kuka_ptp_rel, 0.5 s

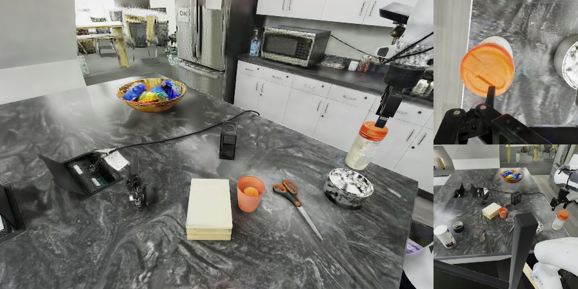R joints -6 -45 -20 -146 -16 101 -19, 272 -180 211, -3 -2 -100, 0 100 -2, 88. Camera 387 567 496, 43 -70 -57, -84 -55 4

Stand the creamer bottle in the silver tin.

PTP_REL {A1 -0.79, A2 2.07, A3 -3.74, A4 1.88, A5 -1.37, A6 1.26, A7 -3.49}
